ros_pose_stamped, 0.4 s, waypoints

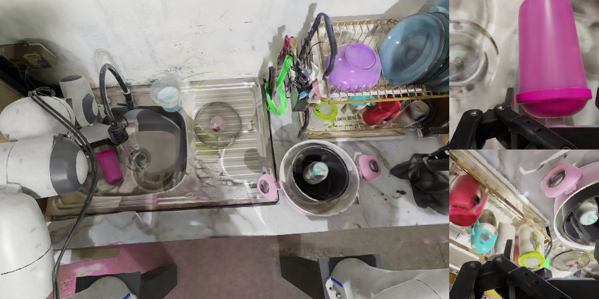R 354 -516 438, 30 32 -90, -73 68 0, 87. L 505 467 43, -52 0 -85, -34 92 21, 88. Camera 164 9 1101, 30 -2 -95, -7 -100 0
right_pose: {position: {x: 0.3540, y: -0.5156, z: 0.4378}, orientation: {x: -0.389, y: 0.894, z: 0.089, w: 0.204}}
right_gripper: {position: 0.0874}
left_pose: {position: {x: 0.5046, y: 0.4674, z: 0.0435}, orientation: {x: 0.196, y: -0.942, z: -0.055, w: 0.267}}
left_gripper: {position: 0.0875}

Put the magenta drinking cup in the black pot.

right_pose: {position: {x: 0.3538, y: -0.5157, z: 0.4377}, orientation: {x: -0.390, y: 0.894, z: 0.089, w: 0.203}}
right_gripper: {position: 0.0875}
left_pose: {position: {x: 0.5056, y: 0.4692, z: 0.0347}, orientation: {x: 0.195, y: -0.945, z: -0.054, w: 0.257}}
left_gripper: {position: 0.0876}
